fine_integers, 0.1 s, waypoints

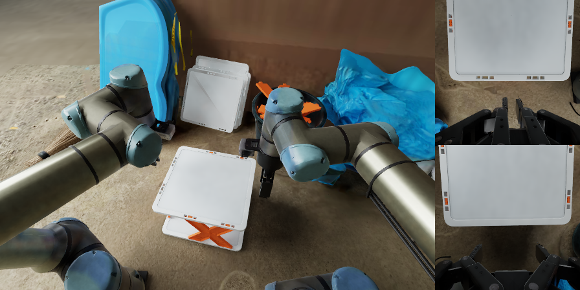R 276 -117 240, -1 0 -100, 99 -17 -1, 88. L 337 236 253, 0 0 -100, -98 18 0, 16. Camera -126 4 853, 67 4 -74, 6 -100 0
27602,-11710,23996,-24010,-20189,52,8751,33744,23607,25324,-20141,24109,17,1605

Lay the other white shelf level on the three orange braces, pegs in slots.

27736,-10983,22086,-24123,-20173,91,8760,33614,22896,23475,-20183,23997,10,0
